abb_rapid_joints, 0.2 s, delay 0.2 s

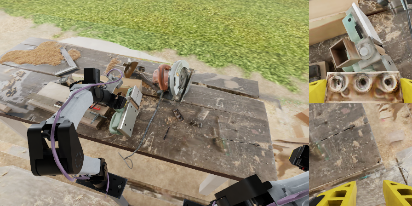R joints -56 77 84 -74 -18 -36, 203 -435 266, 47 -13 -87, -27 -96 -1, 29. L joints 20 75 56 -35 22 28, 335 288 174, 63 -17 -76, -26 -97 1, 79. Camera -107 -44 777, 60 19 -78, 30 -95 0
T_ROB_R: MoveAbsJ [-55.6,76.7,83.8,-74.2,-18.3,-35.8], vmax, fine, tool0;
T_ROB_R: g_MoveTo 29.1;
T_ROB_L: MoveAbsJ [20.4,75.5,55.8,-35.3,22.2,27.9], vmax, fine, tool0;
T_ROB_L: g_MoveTo 79.4;

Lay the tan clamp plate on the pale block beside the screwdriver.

T_ROB_R: g_MoveTo 29.4;
T_ROB_L: MoveAbsJ [30.2,79.8,58.7,-31.3,28.4,33.8], vmax, fine, tool0;
T_ROB_L: g_MoveTo 38.0;
